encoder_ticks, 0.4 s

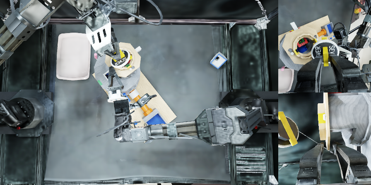R joints 7 41 -21 91 -91 21, 144 84 235, 99 13 -1, -1 1 -100, 18. L joints 38 12 -27 -35 96 9, 167 59 334, -39 -43 -81, -82 -24 52, 10. Camera 7 6 846, 10 -2 -99, 0 -100 2
2132,2512,1809,3085,1018,2291,18,2486,2184,1735,1644,3136,2156,10

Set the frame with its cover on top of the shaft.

2173,2512,1800,3097,983,2284,19,2400,2267,1590,1834,3248,2485,0
